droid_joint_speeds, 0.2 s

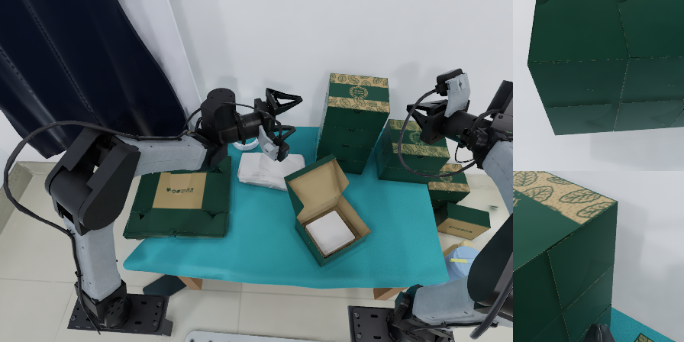R joints -22 85 60 -8 -50 -26, 418 -337 241, 78 51 -35, 54 -84 -1, 0. L joints -33 115 69 40 34 93, 417 -72 214, 39 -92 -8, -3 7 -100, 95. Camera -84 -34 738, 54 6 -84, 6 -100 -4

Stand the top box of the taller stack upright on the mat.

[0.00, 0.00, 0.00, 0.00, 0.00, 0.00, 1.00, 0.00, 0.04, 0.04, 0.02, 0.00, 0.00, 0.02]
